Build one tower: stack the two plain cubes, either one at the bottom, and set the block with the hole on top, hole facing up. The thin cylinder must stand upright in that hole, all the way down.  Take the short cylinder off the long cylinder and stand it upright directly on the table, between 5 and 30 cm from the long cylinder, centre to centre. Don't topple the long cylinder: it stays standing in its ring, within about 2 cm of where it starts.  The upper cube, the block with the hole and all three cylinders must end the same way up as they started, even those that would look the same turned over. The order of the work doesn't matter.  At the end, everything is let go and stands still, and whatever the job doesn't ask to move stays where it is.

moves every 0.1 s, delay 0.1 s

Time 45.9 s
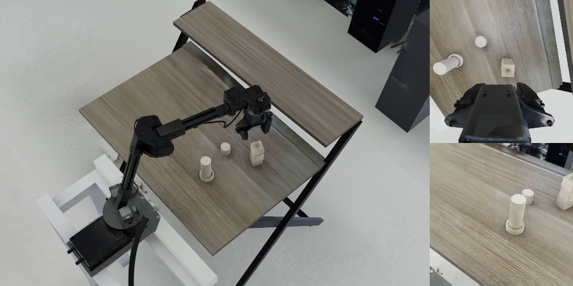C557 R528783439500600500407500463047

R500498499
hold
R499498499
R499498499
hold
hold
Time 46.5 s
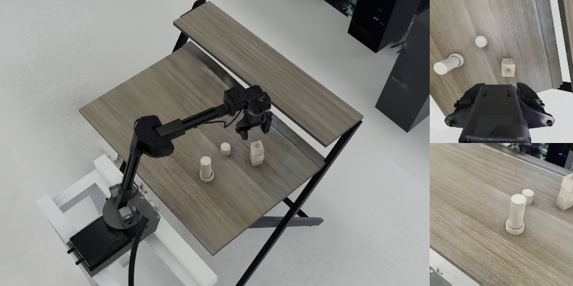C557 R527783439500600500407500463047

hold
hold
hold
hold
hold
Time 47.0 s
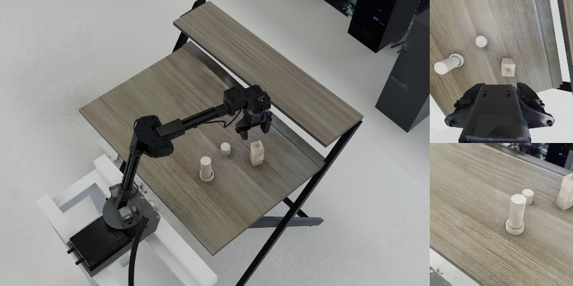C557 R527783439500600500407500463047

hold
hold
hold
hold
hold
